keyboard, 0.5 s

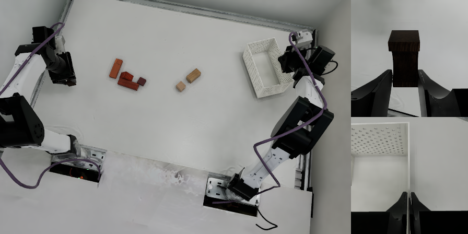R 429 900 494, -19 52 83, 97 -1 23, 2. L -409 896 398, -7 97 25, 97 1 26, 29. Camera 998, 0 96 27, 100 0 0

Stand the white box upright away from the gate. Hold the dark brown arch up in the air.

R> d1 f13 x2 L> x16
